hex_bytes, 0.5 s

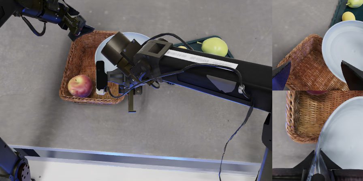R -20 589 402, -19 88 43, 0 -44 90, 6. L -144 497 545, 58 70 43, 61 -1 -79, 77. Camera 712, 1 84 54, 100 -1 0

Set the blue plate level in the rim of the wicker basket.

8EC9FB91C8B794C52FFFF6AF6BA64378F8A085007B
